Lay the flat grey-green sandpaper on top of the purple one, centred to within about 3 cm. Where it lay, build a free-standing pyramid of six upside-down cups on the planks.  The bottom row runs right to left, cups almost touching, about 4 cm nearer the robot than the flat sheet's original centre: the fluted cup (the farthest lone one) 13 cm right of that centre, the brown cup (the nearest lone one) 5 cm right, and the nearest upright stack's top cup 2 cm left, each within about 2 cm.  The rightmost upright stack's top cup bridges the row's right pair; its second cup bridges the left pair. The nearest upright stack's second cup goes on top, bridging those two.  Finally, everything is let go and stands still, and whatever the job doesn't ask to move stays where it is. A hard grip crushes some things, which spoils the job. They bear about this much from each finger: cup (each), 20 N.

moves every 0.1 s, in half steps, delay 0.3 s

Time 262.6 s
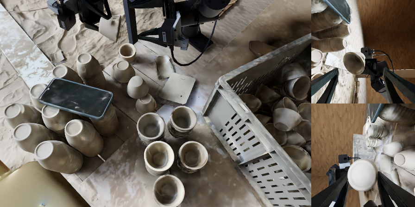C563 R470593354563519425475597504054 L488586348402515491483403515083

R511528483510496561500 L544516522476524440500
R509532484512496560500 L540522528484522445500
R510530485512496560500 L541520516487518448500
R509522484510496561500 L541516505486516449500
R508516482508496561500 L541512500487514450500
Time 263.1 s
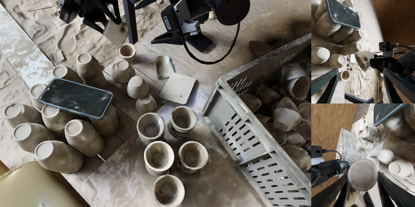C563 R474592348555542428442581502054 L494583342411544490456420541083

R507514483508496561500 L538512500487514450500
R505516484510496561500 L538510500487514450500
R501516486510498561500 L538512498487514450500
R500516484510498561500 L539510497487514450500
R501514486510498561500 L540510494484514450500
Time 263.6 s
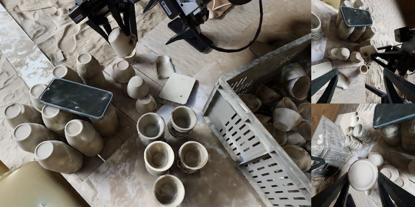C563 R478594343539561432417555502054 L501581338427567484439447558083

R500512484508498561500 L540510494484514450500
R498518488508498557500 L538510495485512451500
R495522491508498553500 L539510492488512452500
R489534497508500539500 L534512495492510461500
R488536500505502529500 L527514499497508470500
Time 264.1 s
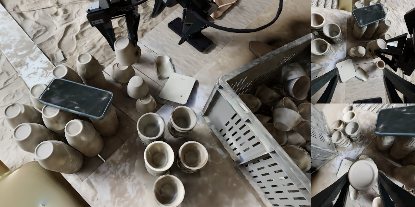C563 R481596337518574435403523499054 L507578334447581474432478570083

R489532501504502520500 L521518505503506476500
R491530500502502512500 L514518508505504484500
R496522497499502507500 L507514510508504489500
R498522496 L506514511510504493500
R501516497 L502514512509504495500
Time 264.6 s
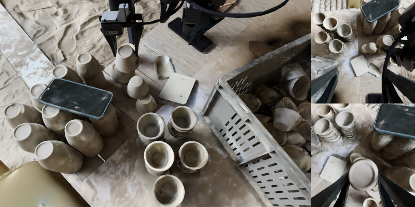C563 R481602336504579438400503498054 L512577331462586467433498574083

R502508495 L500514513510504497500
R503504494494502501500 L500514513510502497500
R503500494494502501500 L501512511510502497500
R504496495494502501500 L500508509506500499500
R504490498494500501500 L500504504
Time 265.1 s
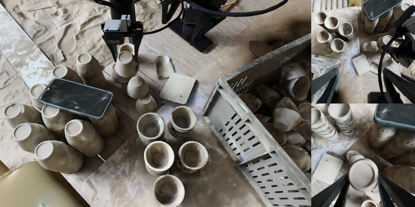C563 R480608337502580440400501498054 L512578331464588468433500575083

R504488498
R504486498
R504484498
R504482498
R503484501
